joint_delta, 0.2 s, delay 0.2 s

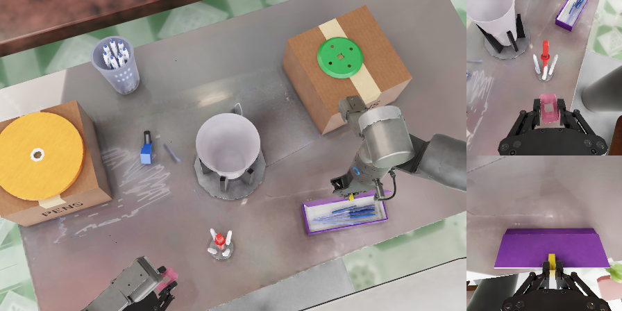R joints 8 45 -46 -102 121 41 -76, 241 -224 96, -9 1 -100, -15 -99 0, 8. L joints -16 86 80 -127 -32 2 -5, 188 142 212, 25 -66 -71, -94 -35 -1, 22. Camera 117 51 1045, 27 -9 -96, -32 -95 0

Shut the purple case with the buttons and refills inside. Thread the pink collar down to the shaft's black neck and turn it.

R501499499500499499501528 L500500500500500500500478
